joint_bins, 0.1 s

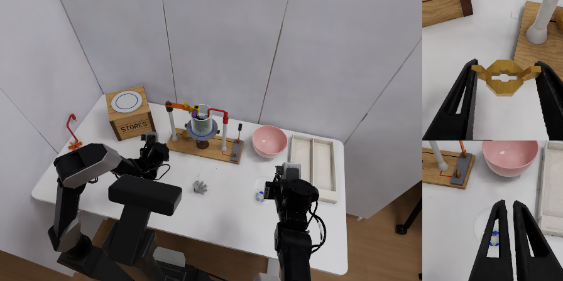R joints 2 61 -48 10 6 -3, 273 -303 279, 90 14 -42, 15 -99 0, 6. L joints -39 117 -49 -31 47 -28, 408 157 92, 87 22 -44, 23 -97 -3, 48. Camera -138 -195 965, 57 14 -81, 24 -97 0

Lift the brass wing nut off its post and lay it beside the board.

128 128 128 128 128 128 14 125 140 136 106 134 123 14
